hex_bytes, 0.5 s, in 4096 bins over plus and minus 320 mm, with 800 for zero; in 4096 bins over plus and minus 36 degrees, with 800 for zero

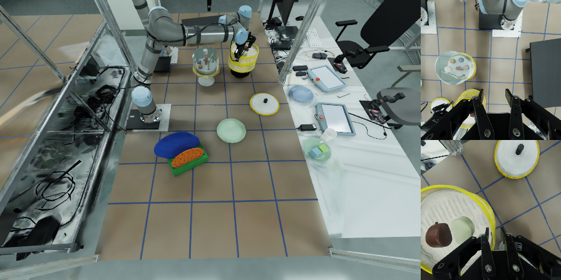R 200 784 1136, 1 100 2, -48 2 -87, 33. L -15 560 1377, -1 100 0, -7 0 100, 57. Camera 998, -1 87 49, 100 1 0

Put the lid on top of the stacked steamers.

8CA84B73C7F17F47FF63E80080080080080080059C
